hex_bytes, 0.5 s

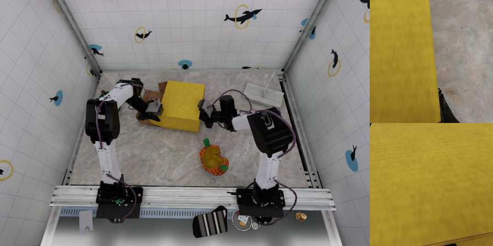R 31 872 544, -85 41 32, 36 1 93, 0. L -163 868 526, 60 78 -18, -26 -3 -96, 3. Camera 946, -3 87 50, 100 3 0

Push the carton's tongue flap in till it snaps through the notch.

78E8156CA8158027E8FFF8047FB808800800800FFF
